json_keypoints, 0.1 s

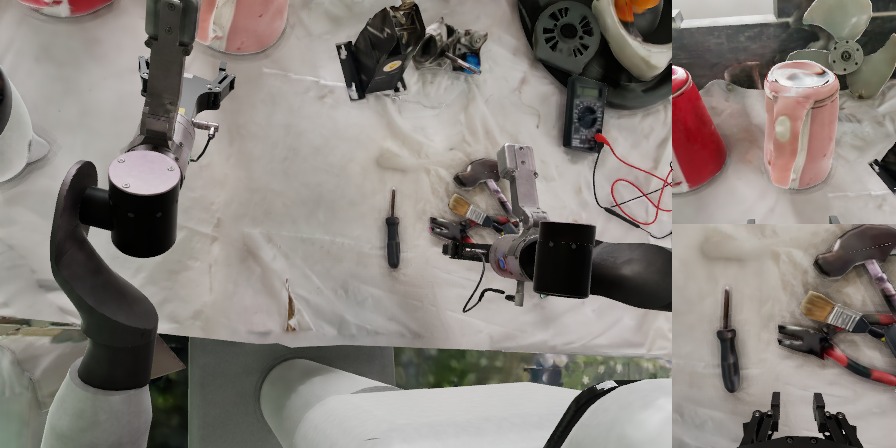R 249 -189 93, 18 -2 -98, -12 -99 0, 31. L 466 213 222, 81 -15 -56, -17 -99 1, 71. Camera 148 195 871, 18 -23 -96, -5 -97 22
{"right": {"points": [226.6, -186.6, 210.8, 251.5, -163.9, 92.9, 245.5, -214.7, 92.9]}, "left": {"points": [368.4, 230.5, 290.0, 458.3, 168.1, 223.0, 473.6, 257.4, 221.7]}}

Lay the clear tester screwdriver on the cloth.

{"right": {"points": [225.3, -247.4, 215.8, 246.3, -228.2, 96.9, 237.3, -274.1, 97.0]}}
